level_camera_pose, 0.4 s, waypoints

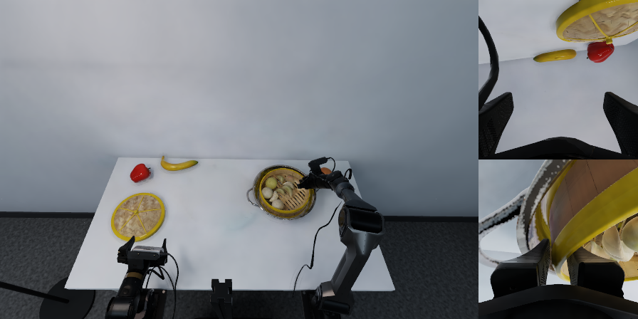R 310 880 577, -26 81 53, -92 -5 -38, 18. L -294 809 275, -2 37 93, -99 -13 3, 100. Camera 951, 2 78 62, 100 -2 0
R578720394474581553408495462018 L427702319498537593401487503100

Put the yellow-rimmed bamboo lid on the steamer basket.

R577710394474581553407495463018 L424699324492543590401488496086
